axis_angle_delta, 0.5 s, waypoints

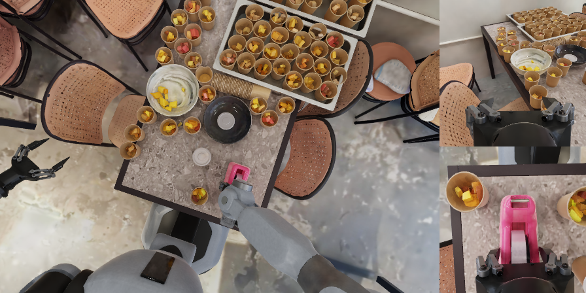R 332 -153 83, 2 -1 -100, -1 100 -1, 71. L 292 443 263, 74 -31 -59, -39 -92 -1, 90. Camera 424 -63 1053, 5 1 -100, 31 -95 0

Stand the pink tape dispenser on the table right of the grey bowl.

right position: 14.6 -3.7 -0.5; rotation: 0.02 -0.01 -1.00 42.7; gripper: 5.2
